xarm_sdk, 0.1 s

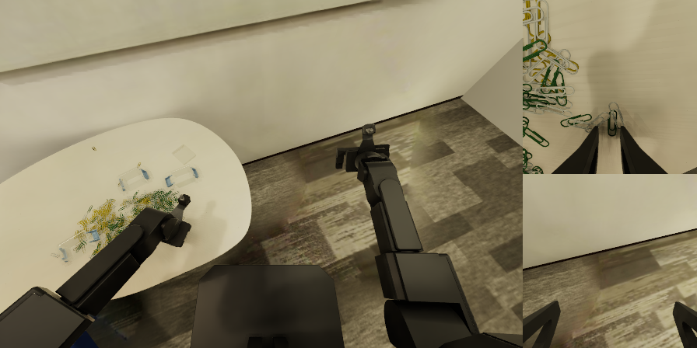R 602 -280 136, 82 -10 -56, -1 -99 16, 99. L 355 280 17, 2 0 -100, -30 -95 0, 19. Base. Camera 220 26 659, 49 0 -87, 0 -100 0
right.set_servo_cartesian([602.0, -280.1, 136.5, 164.0, -54.4, 12.3])
right.set_gripper_position(839)
left.set_servo_cartesian([355.2, 280.0, 16.6, -179.8, -1.0, -17.5])
left.set_gripper_position(158)
base.move(0.0, 0.0, 0.0)

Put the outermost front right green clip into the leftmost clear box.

left.set_servo_cartesian([349.9, 278.5, 12.2, -180.0, -0.4, -18.1])
left.set_gripper_position(172)
